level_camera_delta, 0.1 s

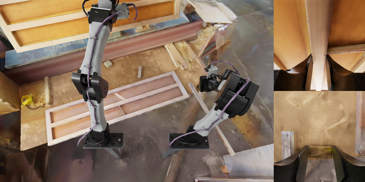R 421 837 505, -22 66 72, 96 2 28, 47. L -194 445 676, -30 44 85, 13 90 -42, 24. Camera 856, 0 88 48, 100 0 0

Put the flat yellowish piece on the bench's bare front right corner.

R501498502501500499455 L500500500500500500476
